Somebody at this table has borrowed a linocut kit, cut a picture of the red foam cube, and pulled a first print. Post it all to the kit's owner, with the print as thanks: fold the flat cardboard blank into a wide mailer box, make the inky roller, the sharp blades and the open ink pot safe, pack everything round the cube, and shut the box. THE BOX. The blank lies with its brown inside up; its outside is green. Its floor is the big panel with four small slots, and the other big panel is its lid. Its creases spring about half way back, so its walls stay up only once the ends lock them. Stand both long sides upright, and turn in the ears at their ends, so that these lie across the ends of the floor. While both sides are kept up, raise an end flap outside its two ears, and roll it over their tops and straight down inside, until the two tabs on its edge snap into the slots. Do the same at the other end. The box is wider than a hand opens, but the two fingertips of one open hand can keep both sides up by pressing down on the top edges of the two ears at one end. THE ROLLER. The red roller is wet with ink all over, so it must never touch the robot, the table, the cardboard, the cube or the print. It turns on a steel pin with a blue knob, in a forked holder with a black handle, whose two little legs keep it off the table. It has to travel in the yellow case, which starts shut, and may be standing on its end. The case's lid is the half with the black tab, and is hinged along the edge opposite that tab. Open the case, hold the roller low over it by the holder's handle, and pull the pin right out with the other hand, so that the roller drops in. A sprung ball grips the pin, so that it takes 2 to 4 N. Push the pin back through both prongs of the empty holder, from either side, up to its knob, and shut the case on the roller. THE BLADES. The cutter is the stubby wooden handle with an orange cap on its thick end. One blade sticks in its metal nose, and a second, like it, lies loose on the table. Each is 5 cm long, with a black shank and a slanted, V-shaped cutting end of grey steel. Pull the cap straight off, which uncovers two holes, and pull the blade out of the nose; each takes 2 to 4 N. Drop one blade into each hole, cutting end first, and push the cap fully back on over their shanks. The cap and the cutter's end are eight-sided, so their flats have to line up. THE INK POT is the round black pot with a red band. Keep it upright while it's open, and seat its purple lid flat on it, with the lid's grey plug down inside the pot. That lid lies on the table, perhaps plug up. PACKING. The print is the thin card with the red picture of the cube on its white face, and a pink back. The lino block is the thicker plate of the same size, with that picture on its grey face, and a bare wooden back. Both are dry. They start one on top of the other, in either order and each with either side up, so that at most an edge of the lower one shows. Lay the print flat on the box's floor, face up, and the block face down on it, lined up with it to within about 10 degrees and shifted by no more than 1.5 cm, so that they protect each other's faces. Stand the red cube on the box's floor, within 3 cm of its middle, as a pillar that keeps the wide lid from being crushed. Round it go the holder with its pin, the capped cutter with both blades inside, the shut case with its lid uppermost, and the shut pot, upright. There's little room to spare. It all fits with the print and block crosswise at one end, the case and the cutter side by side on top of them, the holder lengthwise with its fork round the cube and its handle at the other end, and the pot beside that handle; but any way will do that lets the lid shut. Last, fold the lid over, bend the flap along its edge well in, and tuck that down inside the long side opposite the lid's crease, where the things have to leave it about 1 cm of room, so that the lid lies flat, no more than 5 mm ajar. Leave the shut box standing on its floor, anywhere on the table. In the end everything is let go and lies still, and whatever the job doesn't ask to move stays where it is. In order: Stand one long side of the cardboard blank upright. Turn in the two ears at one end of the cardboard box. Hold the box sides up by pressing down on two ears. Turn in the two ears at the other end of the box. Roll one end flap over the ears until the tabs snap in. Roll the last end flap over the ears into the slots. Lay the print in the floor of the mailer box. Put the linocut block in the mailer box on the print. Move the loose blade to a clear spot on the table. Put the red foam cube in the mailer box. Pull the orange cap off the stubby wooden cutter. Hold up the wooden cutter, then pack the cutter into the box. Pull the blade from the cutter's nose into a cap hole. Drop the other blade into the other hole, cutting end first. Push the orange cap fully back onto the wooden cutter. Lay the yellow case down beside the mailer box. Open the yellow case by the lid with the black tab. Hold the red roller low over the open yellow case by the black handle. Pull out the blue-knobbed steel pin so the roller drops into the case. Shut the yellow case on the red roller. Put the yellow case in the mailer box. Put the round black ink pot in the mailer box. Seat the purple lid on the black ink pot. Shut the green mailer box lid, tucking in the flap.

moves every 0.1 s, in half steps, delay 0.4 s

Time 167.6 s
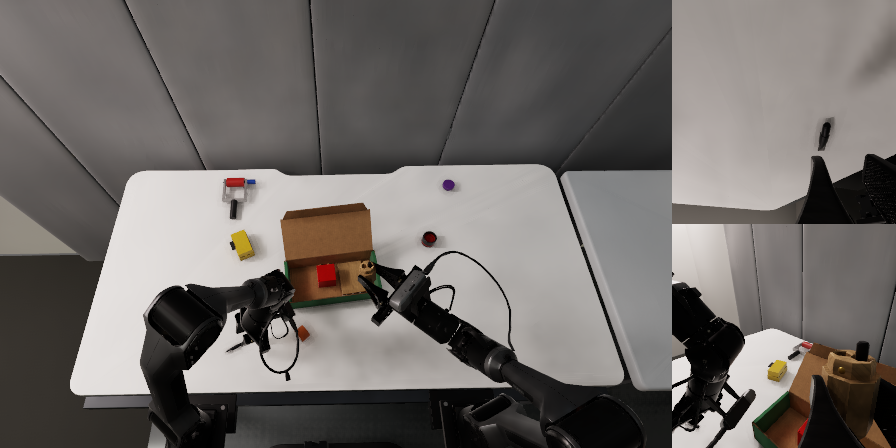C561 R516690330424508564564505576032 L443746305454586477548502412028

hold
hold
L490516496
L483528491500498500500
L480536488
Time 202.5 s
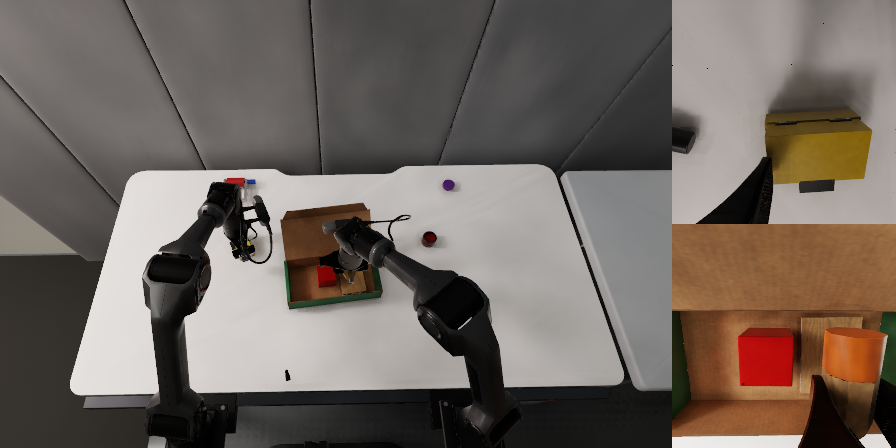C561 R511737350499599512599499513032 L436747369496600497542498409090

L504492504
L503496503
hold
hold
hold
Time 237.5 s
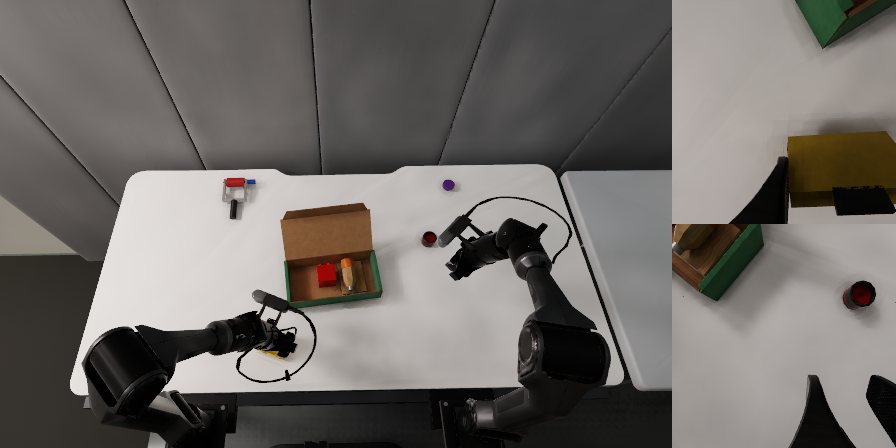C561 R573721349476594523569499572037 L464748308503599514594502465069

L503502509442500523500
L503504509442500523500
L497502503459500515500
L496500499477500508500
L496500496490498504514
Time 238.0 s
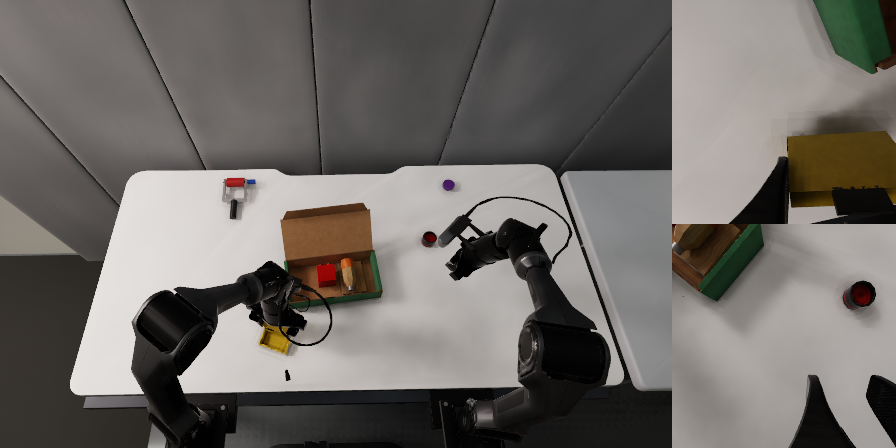C561 R573721349476594523569499572037 L466748312488596476594503465069

L496500496491500503511
L496500496494498503506
L497500497
hold
hold
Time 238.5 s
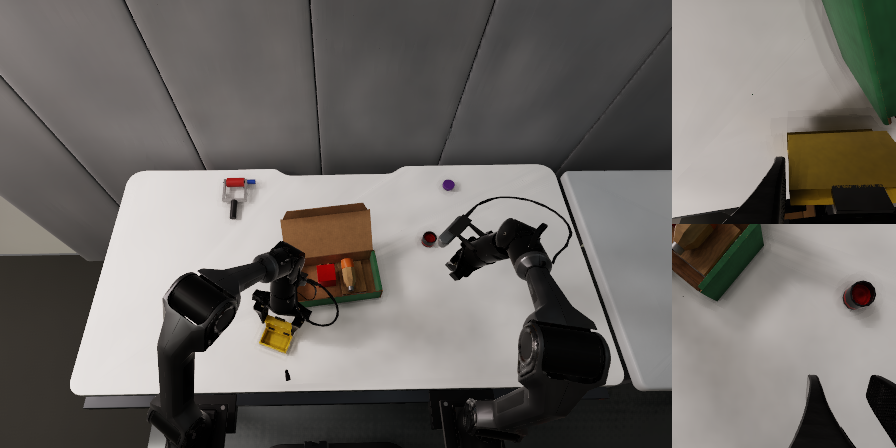C561 R573721349476594523569499572037 L466747312482591461593502464080

L504472513510500496500
L509446527521500490500
L509450524520500492500
L504470516513502496500
L500488506506502500500
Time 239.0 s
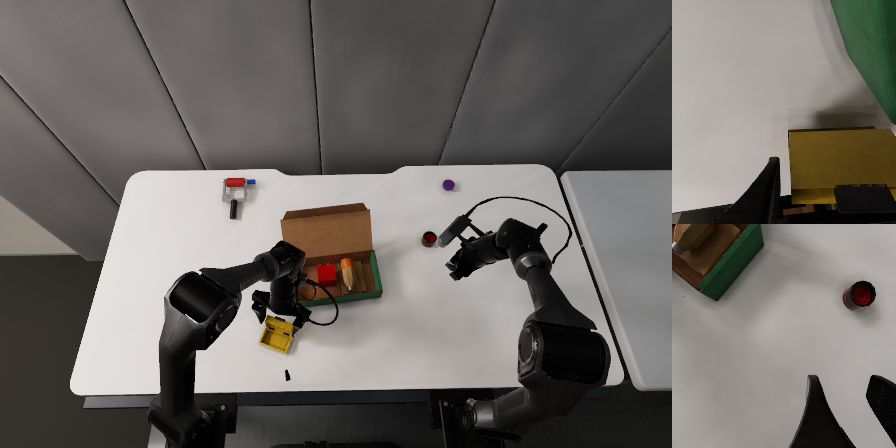C561 R573721349476594523569499572037 L466746312483591461593502464080

L500494503
L500494503
L500494503
L501496501
hold
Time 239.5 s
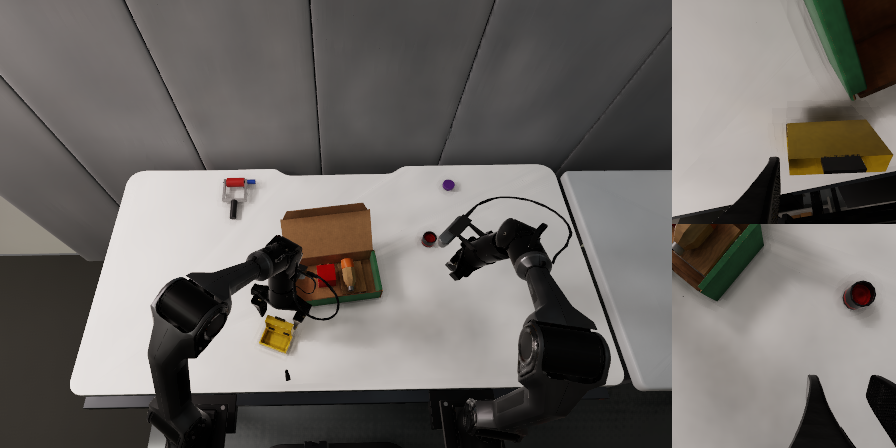C561 R573721349476594523569499572037 L467742315486593466594501465080

hold
hold
hold
L487480529514492492500
L472458558527484485500
L453468593533476485460
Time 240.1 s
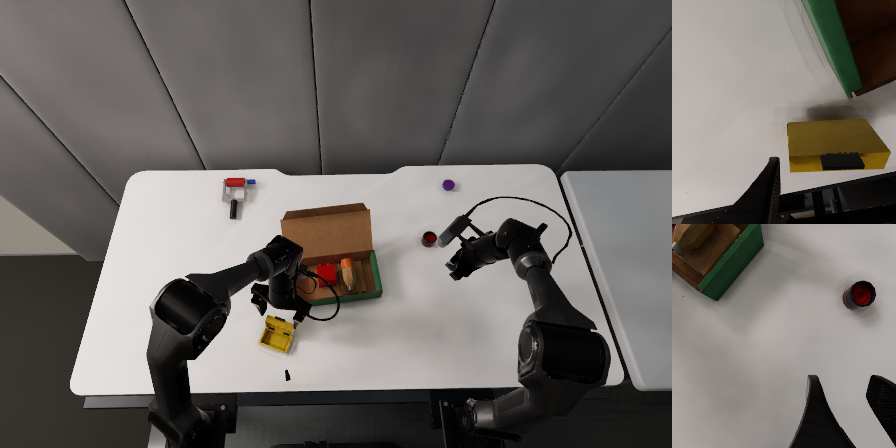C561 R573721349476594523569499572037 L467741315485593468593502464080

L439492612530472488460
L436510623526472492474
L436514632527474493493
L437518633528476495500
L436518632528480495500
L436518635530482496500
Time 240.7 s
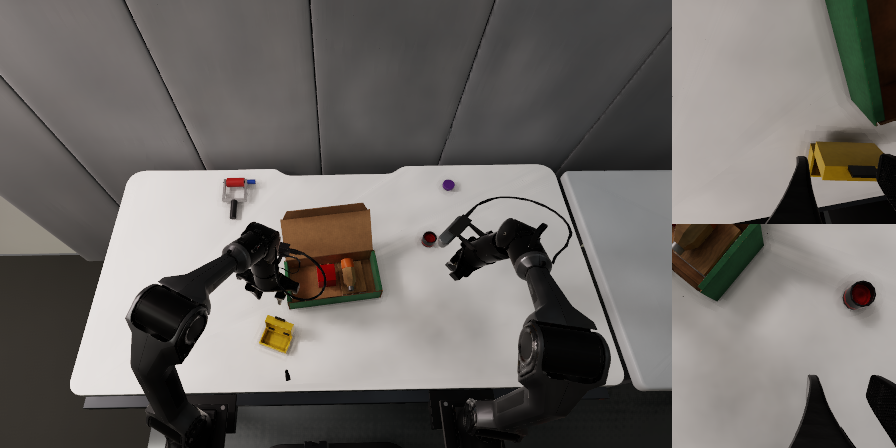C561 R573721349476594523569499572037 L458737334498599485598500482040

L434516633531484498500
L431516633533486499500
L430516632531488501500
L430514632532490502500
L430514632532492502500
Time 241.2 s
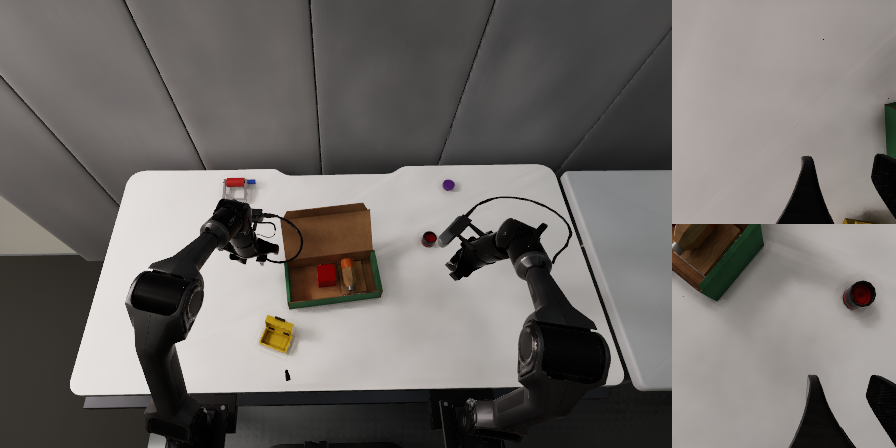C561 R573721349476594523569499572037 L447740358501600502600499496040

L436512621531494503500
L442512609530496502500
L455508583523496503500
L465506562518498502500
L477504536511498503500
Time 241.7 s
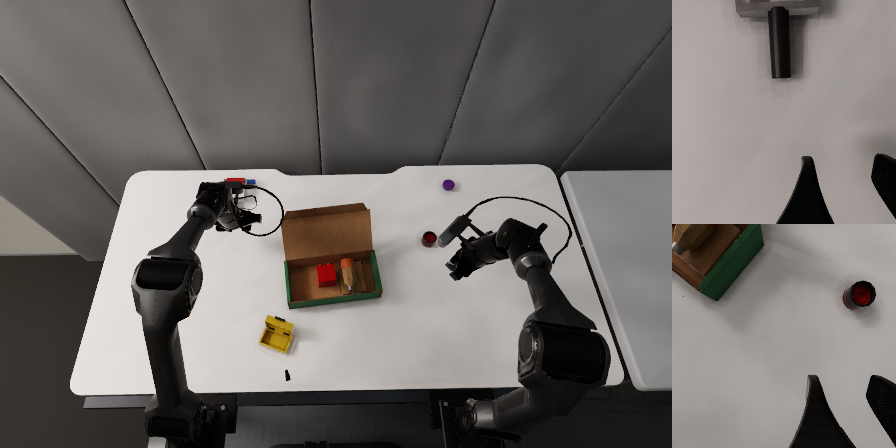C561 R573721349476594523569499572037 L434744386499597524600500504040

L485504522507500502500
L490502515
L491502511
L493502510
L491504508
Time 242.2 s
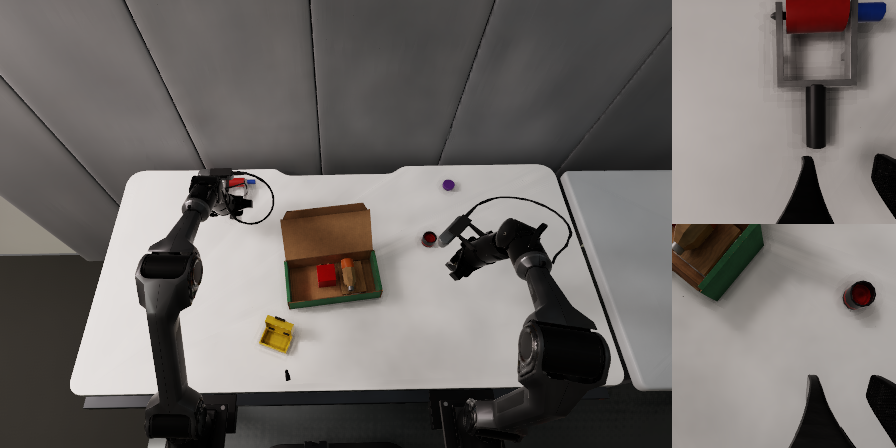C561 R573721349476594523569499572037 L429745394498595532600501505040

L491502508
L494502506
L497500503
hold
hold
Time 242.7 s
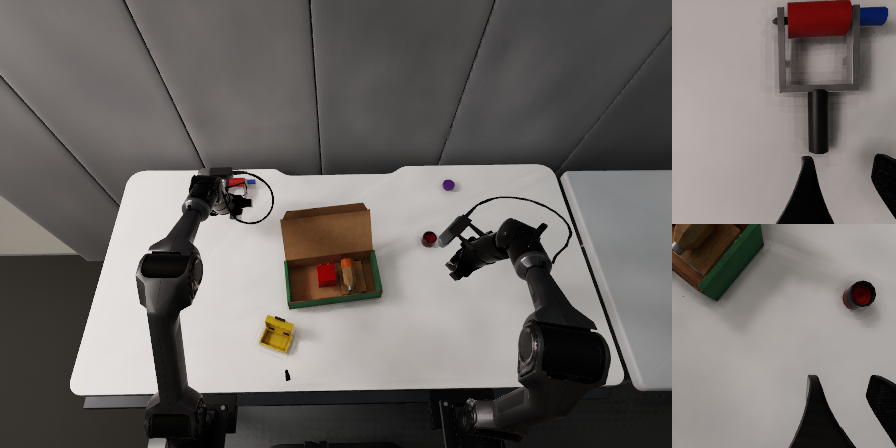C561 R573721349476594523569499572037 L428745395497594533600501505040

hold
L500520508
L498534516
L497542517
L497538514
L498530513
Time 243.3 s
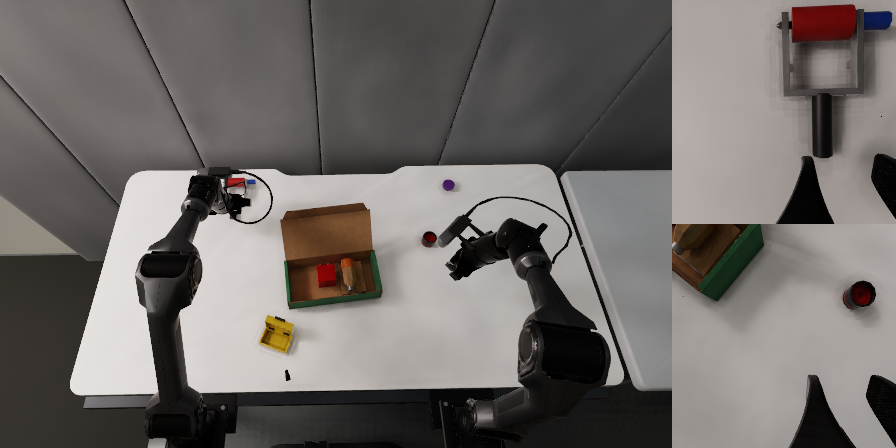C561 R573721349476594523569499572037 L428746396497594534600501505040

L500516511
L500512508
L500512508
L498514510
L498516507
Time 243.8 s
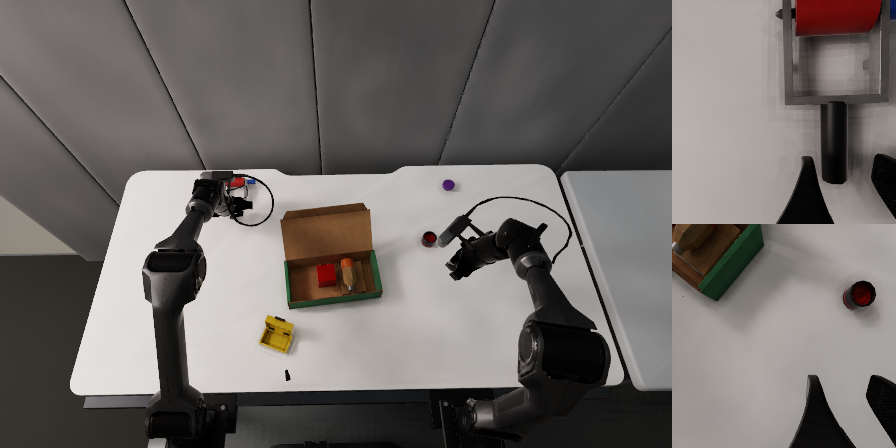C561 R573721349476594523569499572037 L428754399497594533600501505040

L498514507
L500510506
L500506506
hold
hold
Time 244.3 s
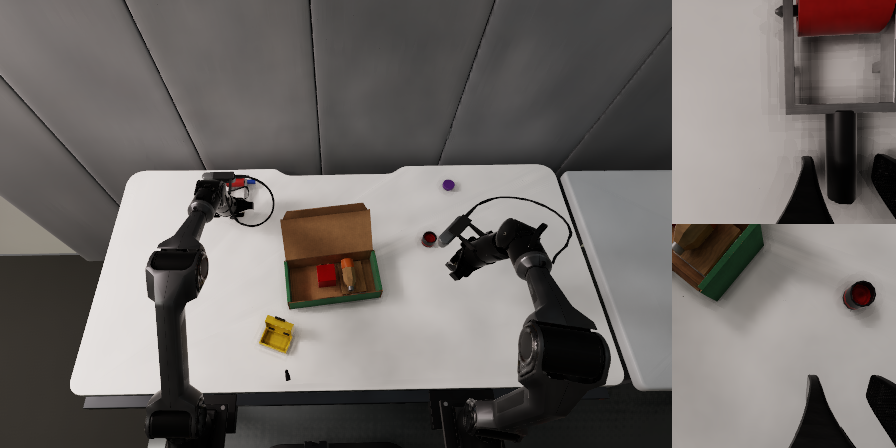C561 R573721349476594523569499572037 L427756400497594533600501505040

hold
hold
L500500500500500497468
L501500499500500497468
L501500499499500499482
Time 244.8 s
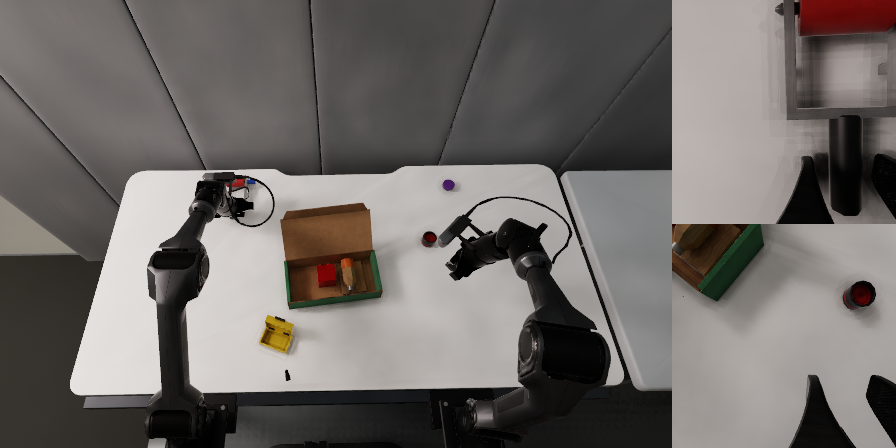C561 R573721349476594523569499572037 L427757400497594533600501505040

L501500499500500500490
L501500499500500500490
L501500499500500500490
hold
hold
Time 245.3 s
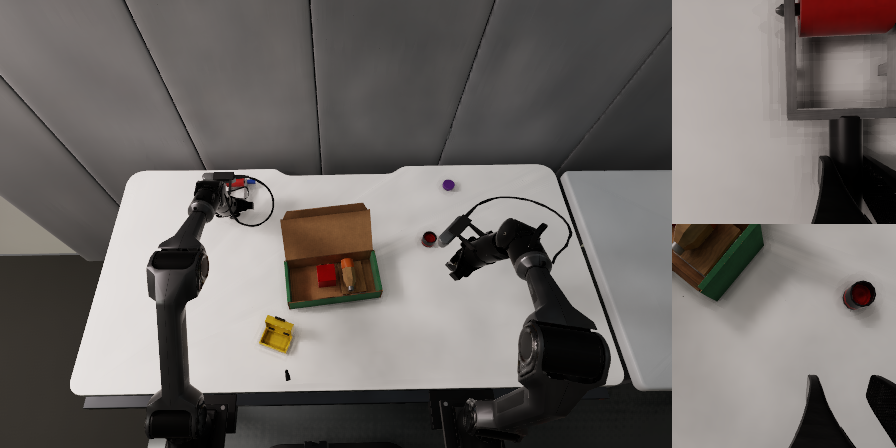C561 R573721349476594523569499572037 L427757401498594533600500504018

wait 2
R459506481510498485500 L502458484501496499490
R419514465520494469500 L505414470504490496490
R389518451532490469500 L512404432499488496490
R383516451541486477500 L517406406493486496490
R382514453545480495500 L525430382486488497490
R378510454545478509500 L529448369482490495490
R372510451538476528500 L529456363482492498490
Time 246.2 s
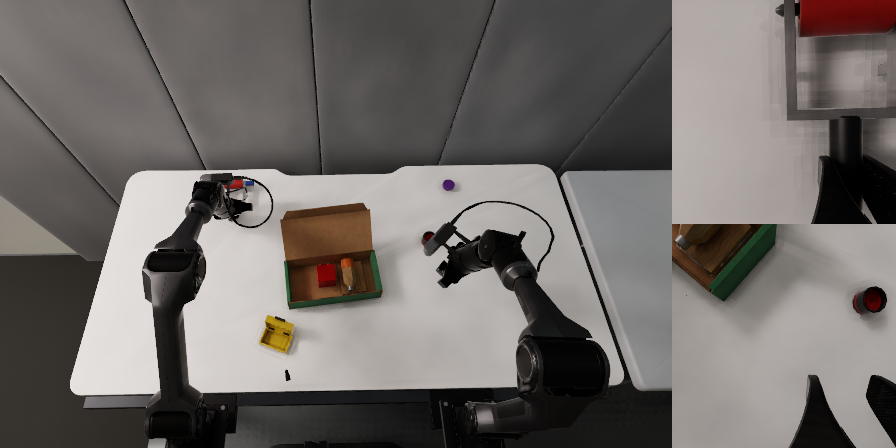C561 R562723344487595530565486575037 L427750395498595532600499508018

R369508451528476540500 L529454363484492498490
R367508445510476551500 L528454365487494498490
R365508441498476558500 L528454365489494500490
R374508444483480558500 L526456366492496500490
R406510452478484543500 L517468411
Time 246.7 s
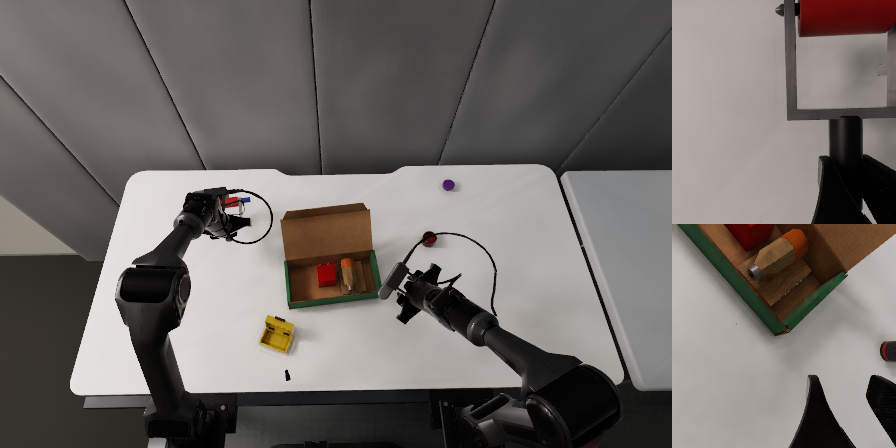C561 R538728333476583551555469577037 L433739368499598520599498516018

R403514443467482543500 L516470410
R398516440455480540500 L520466397500500500490
R385512439444478546500 L525462373501502499490
R384508437436474540500 L529468366501508499490
R389508435433472534500 L529476363501512496490
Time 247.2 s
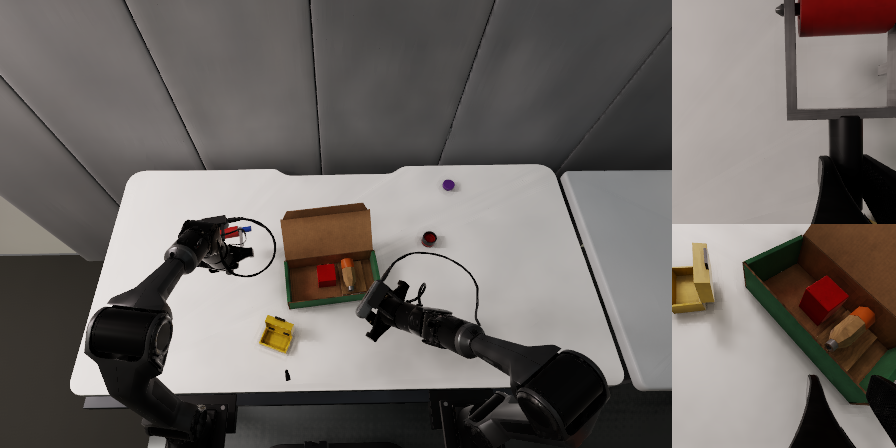C561 R517730324445573541554493584037 L438731344499599515598498519018

R405506439436472523500 L536496365496520499490
R420506444442470515500 L543512366492528500490
R441504454456476509500 L549528369484538504490
R458502463467480504500 L547536371482546507490
R476500473480488502500 L542536385481550512490
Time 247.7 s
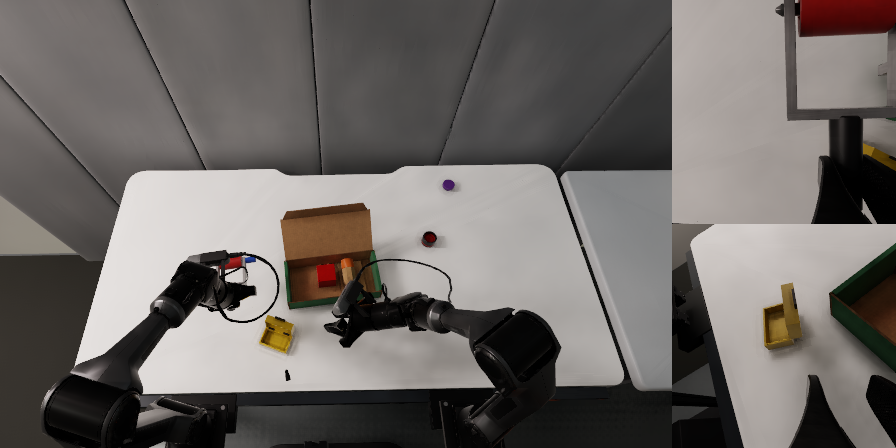C561 R494734314424565503538541583037 L444725316503599516599495513018

R488500481490492501500 L537532397481550515490
R495500486496494501500 L525522425487540513490
R496498487 L515518447490530513490
R497498489 L502512470493516510490
R496498490 L497506486496508507490
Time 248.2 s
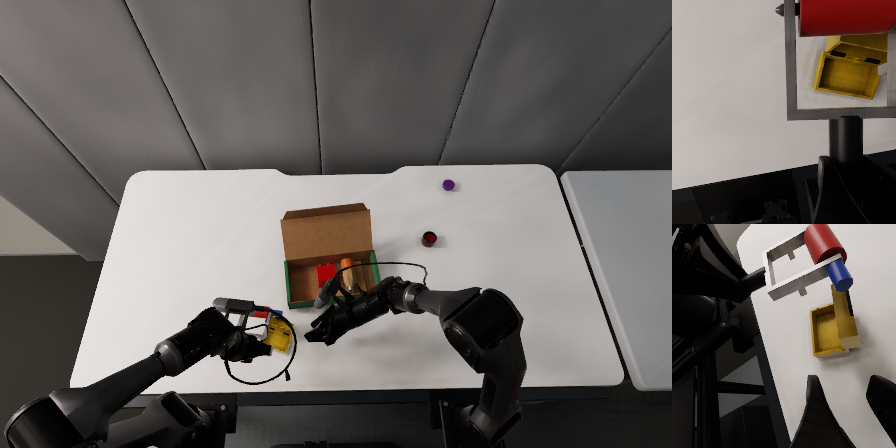C561 R486735309422560482528559576037 L454731290503600504598498481018

R497498491 L494504494498502507490
R497500494 L493502496500502506490
L493502496
L492502497
L494502497
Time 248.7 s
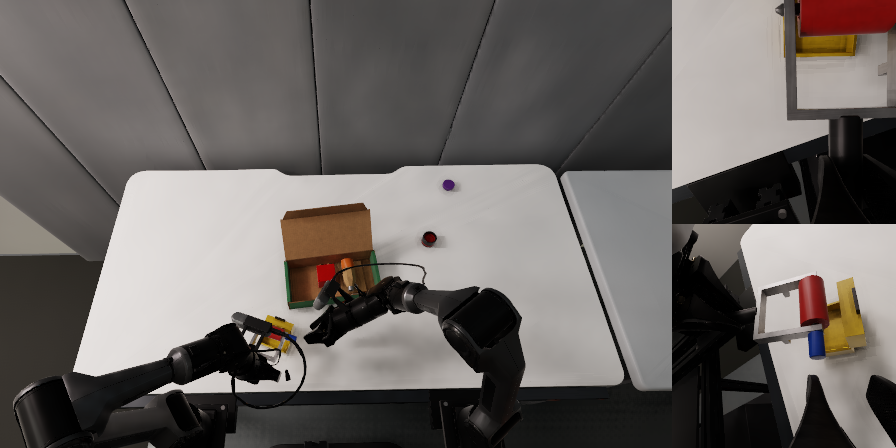C561 R486734308422560480526559576037 L457733284501600500595499469018

L496502499
hold
hold
hold
hold
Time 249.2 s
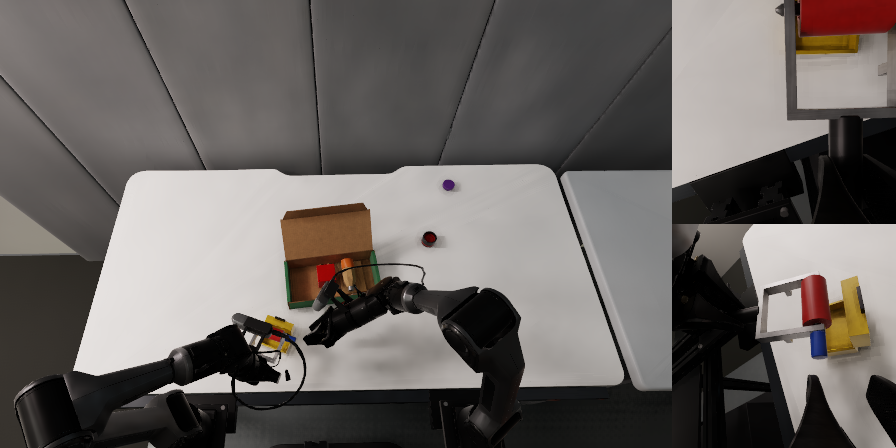C561 R486734308422560480526559576037 L456734284499600500595501469018

R489526497 L500510500
R480546497 L500520500
R476556498 L501524501
R479546504 L506520503
R487528507506502500500 L508524506
R496512510506502500500 L507528507
R500504508506502500500 L507528507
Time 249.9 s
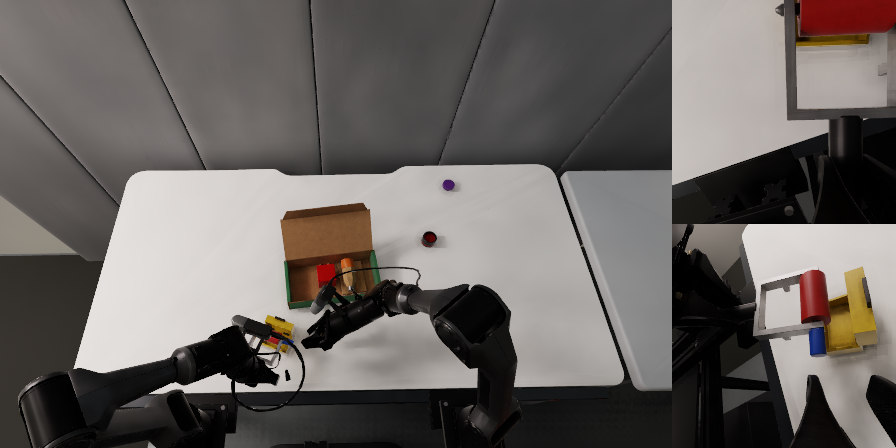C561 R483741306423559477525561575037 L454736283496600498595503468018

R500504508 L507518507
R500504508 L506516506
R501504507 L506516506
R503504506 L506518506
R501502504 L504518507
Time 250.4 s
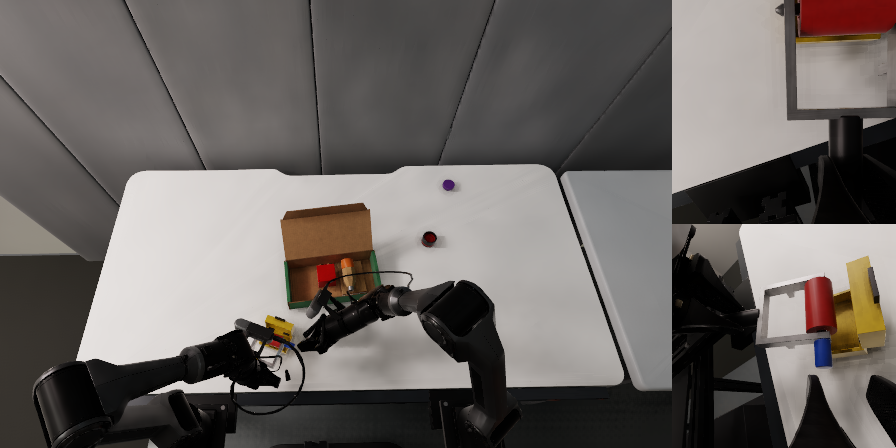C561 R482743306422559478524561576037 L455741283496600499594503467018

L504516507
L504514507
L506508506
L504504504
L504502504
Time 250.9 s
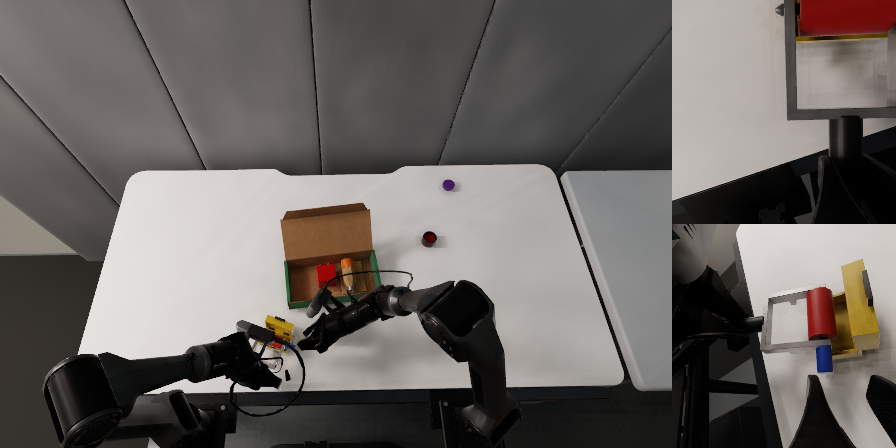C561 R482744307422560480525559577037 L455744283496600499594503467018

L504502504
L503500506
L503500506
L504500504
hold
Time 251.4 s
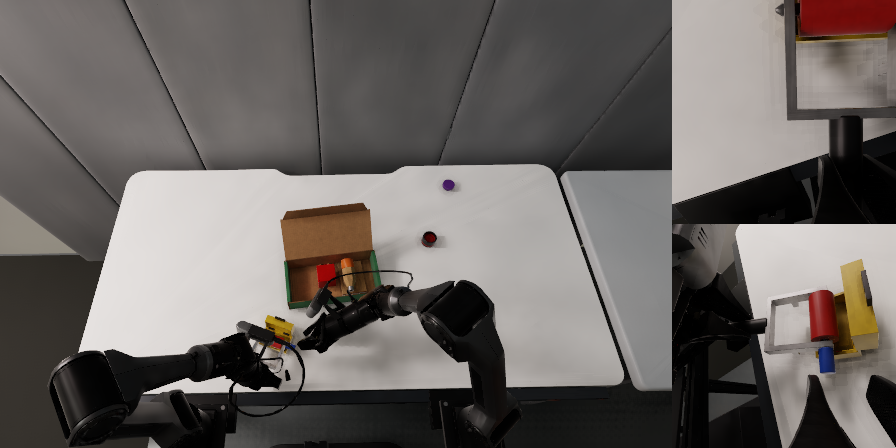C561 R482744307422560480525559577037 L455745283496600499595503467018

hold
hold
hold
hold
R487510496
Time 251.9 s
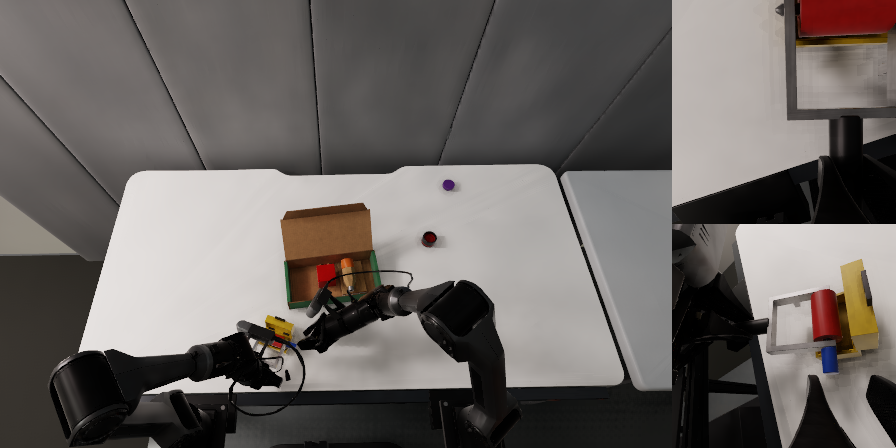C561 R482744307422560480525559577037 L455745283498600500595502468018

R477518494
R472524494
R473522495
R480514500
R483510500500500503500
R484508498
R483510497
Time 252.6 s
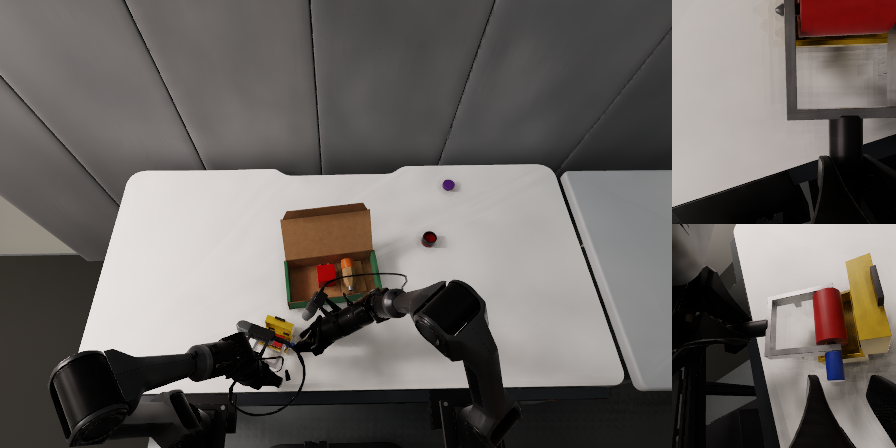C561 R478747306423560480526560576037 L455745283498600500595502468018

R482510495
R483508497
R486508497
R490504498
R494502500
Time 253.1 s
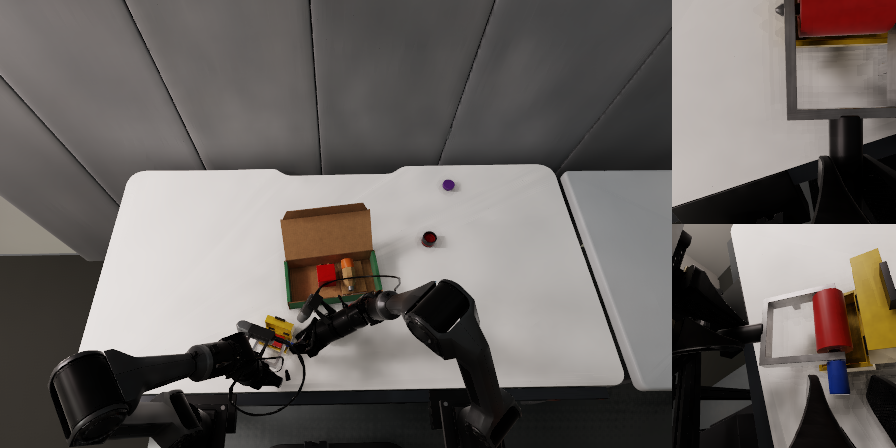C561 R476749305422559480526560576037 L455745283498600500595502468018

R496500501
hold
R497500500500500500468
R497500500500500500468
R497502500500500500482
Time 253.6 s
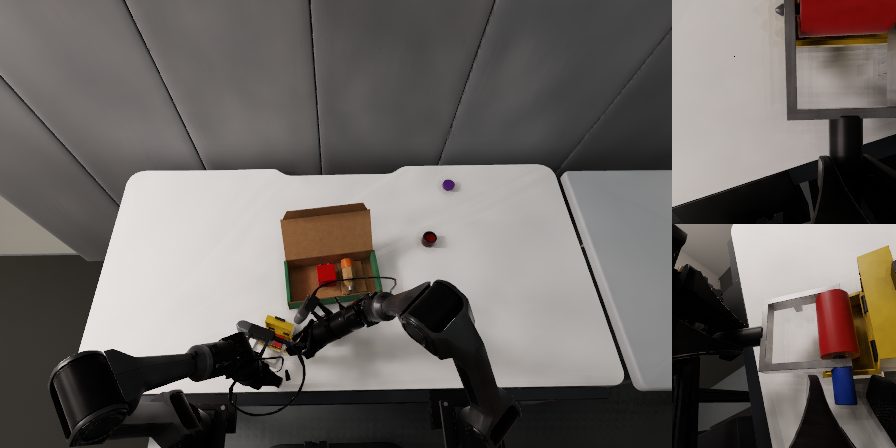C561 R474750305422559480526560576037 L455745283498600500595502468018

R497502500500500500491
R499500499500500500491
R499500499500500500491
hold
hold
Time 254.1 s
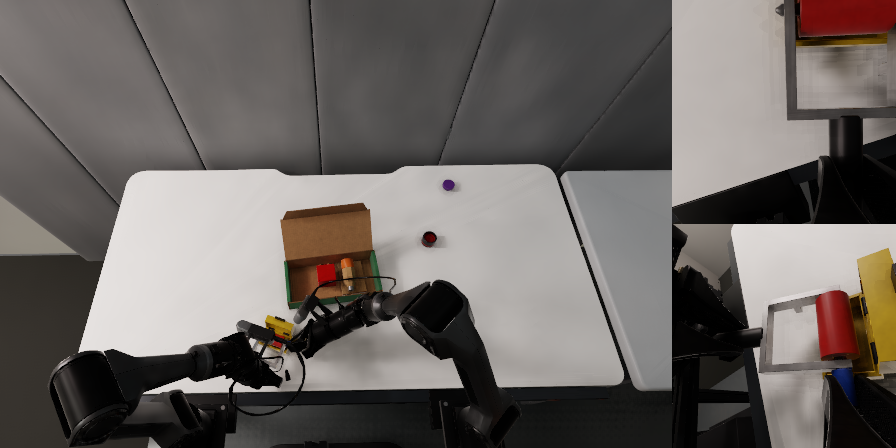C561 R474750305422559480526560576014 L455745284497600500595502469018

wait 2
R504504496499498499490 L496502499500500503490
R510508493 L490502496
R514510489497498497490 L486504494500498506490
R521514485497496494490 L482504493498496507490
R526514483497498494490 L483504491498496507490
R530514482497498494490 L486504494497496506490
R530508485497498497490 L490502496499498504490
R527504488 L496500499500498503490
R523502492497498500490 L500500500500500500490
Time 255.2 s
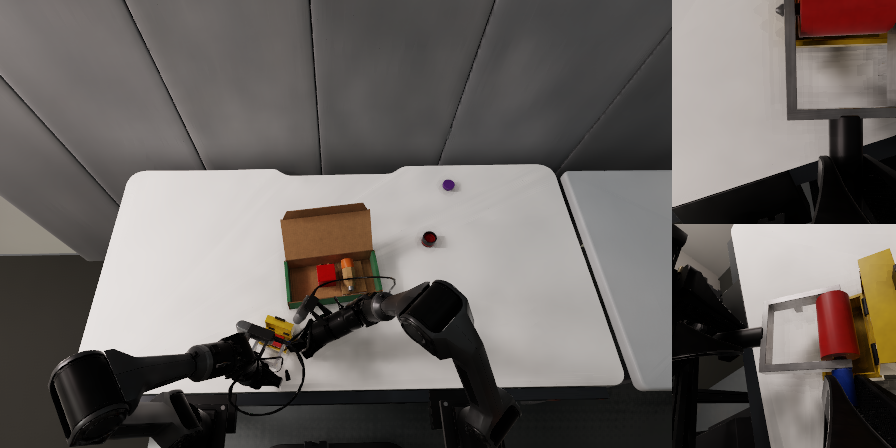C561 R474750305422559480525559576014 L455746283497600500595503468018

R517498495499500501490 L503498503501500499490
R517500492
R514500492
R514502492
R513500493
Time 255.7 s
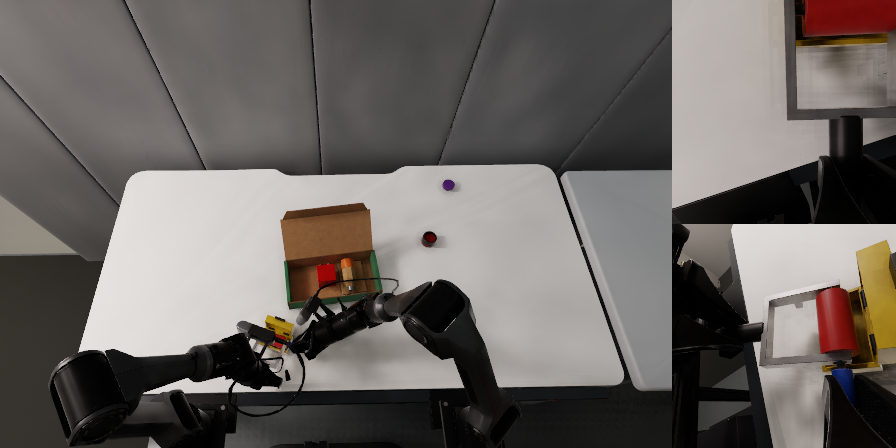C561 R476750305422559480525560576014 L455746283498600500594502467018

R513500493
R513502493
R511500495
R507500496
R504500496
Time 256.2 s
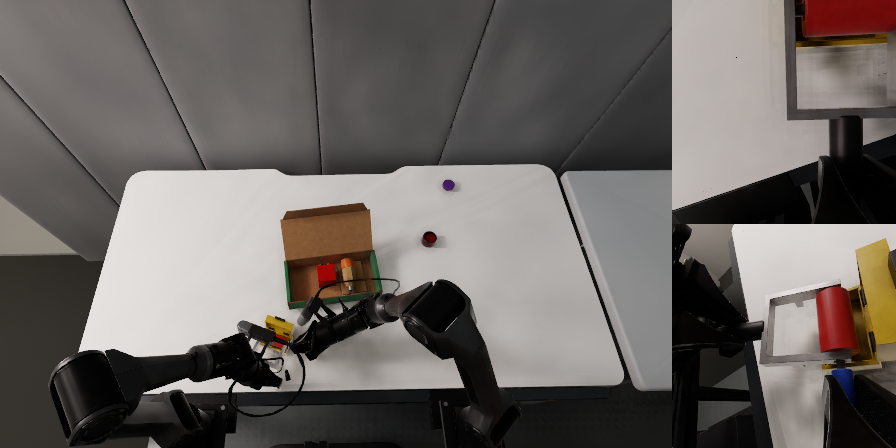C561 R476750304421559480526560576014 L455746283498600500594502467018

hold
hold
hold
hold
hold
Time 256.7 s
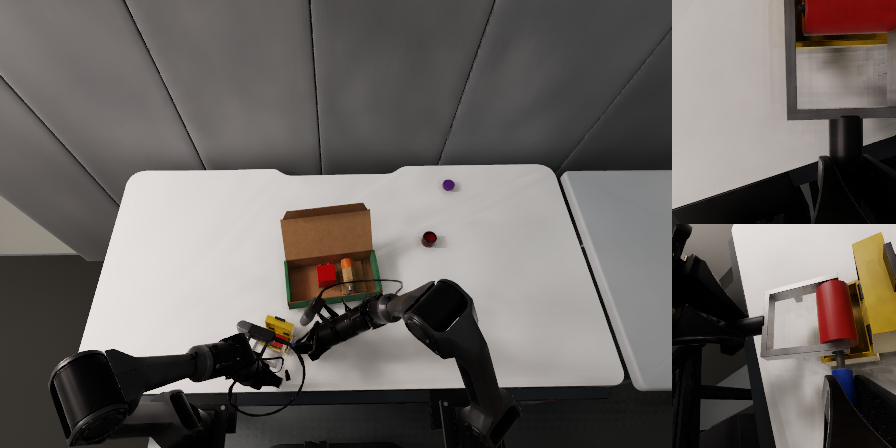C561 R478750304422559480526560576014 L455746283497600500595502468018

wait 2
R521502490
R546502484
R560502478
R563502478
R557502481
R551502484
R541500488
R524498496
R504492510
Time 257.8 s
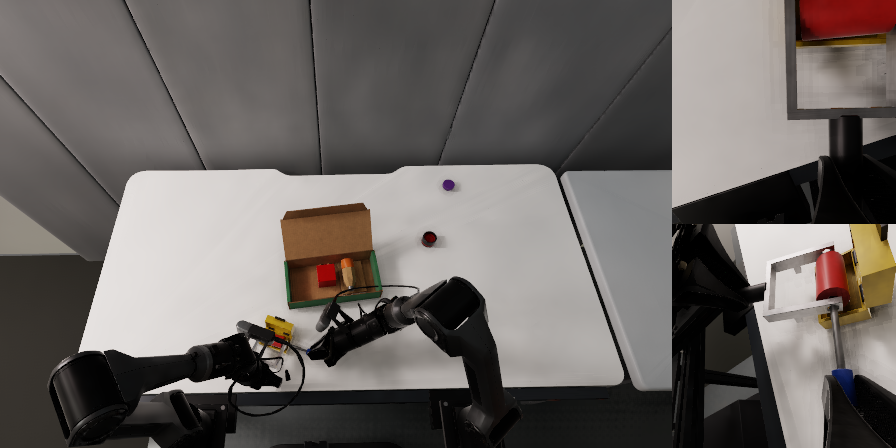C561 R490751299422559479525560576014 L455745283497600500595503468018

R493464515504504504490 L500476497
R493438515 L500452497
R494448514 L497458497
R496474513 L494478491
R497494514 L496496490
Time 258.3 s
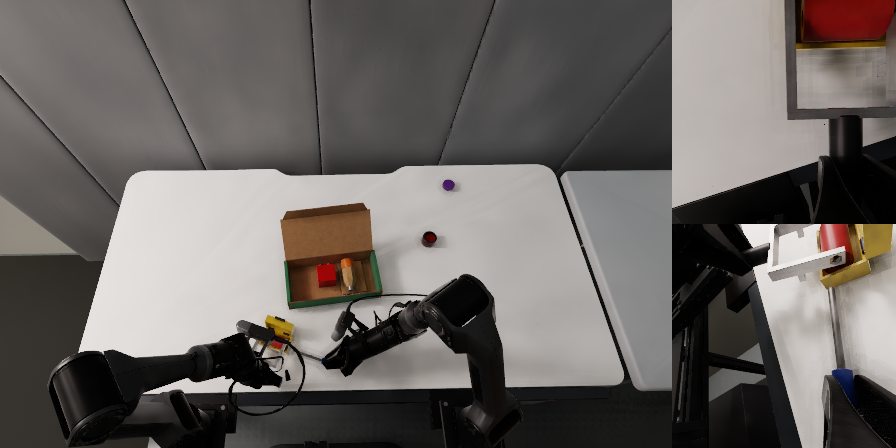C561 R495751296423560478524560576014 L456745284498600501595502469018

R495498515 L499500490
R495496515501506499490 L500500492
R495496515501506499490 L500500492
R495496515 L499500493
R494498511 L499500496
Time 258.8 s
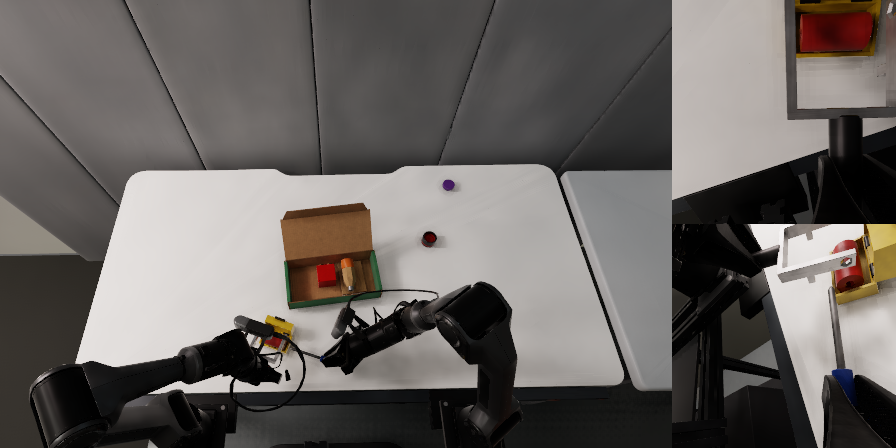C561 R495745296422558477523560576014 L456739285498600502595503469018

R496496510
R496498507
R499498504
hold
hold
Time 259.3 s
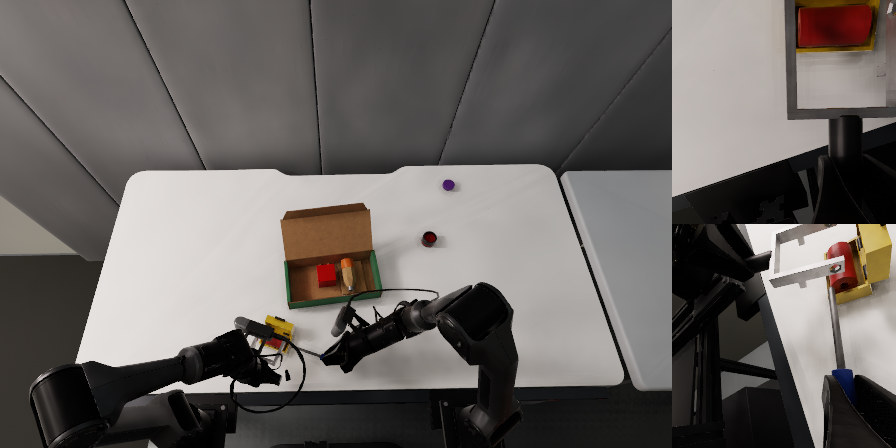C561 R495745297422559479525560576014 L455739284498600501595503468018

hold
R493500507
R486500511500504500490
R480500511
R480502508
R484504498
R487506493
